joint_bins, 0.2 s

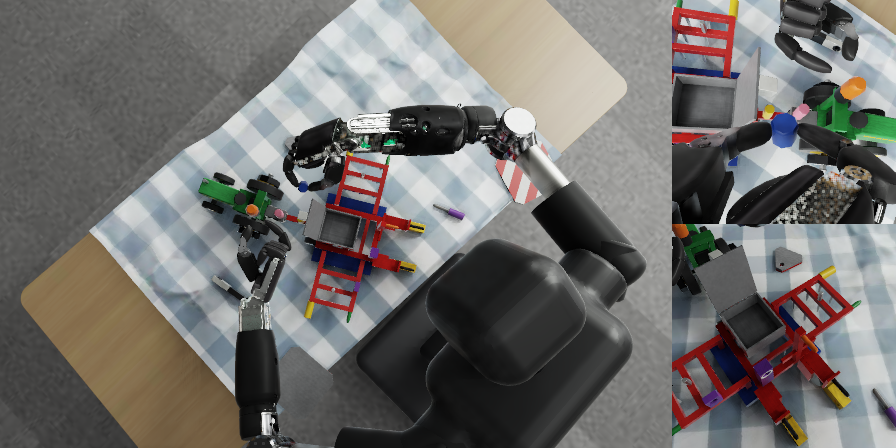R joints -98 -38 56 -64 -11 19 38, 454 40 201, -20 60 -77, 83 52 19, 18, tips 17 30 144, 0 74 138, -2 40 81, -17 39 79, -33 39 78. L joints -66 55 -60 -76 -104 39 33, 467 156 157, 90 -43 -5, -43 -90 4, 29, tips 5 27 146, 21 80 137, 14 40 79, 28 40 75, 44 41 72. Camera 292 112 1104, 7 -7 -99, -70 -72 0

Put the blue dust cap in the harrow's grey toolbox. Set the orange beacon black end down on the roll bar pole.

118 120 144 119 122 125 125 0 128 128 128 128 128 128 128 128 128 128 128 128 128 128 128 139 128 138 120 134 123 122 96 128 128 128 128 128 128 128 128 128 128 128 128 128 128 128
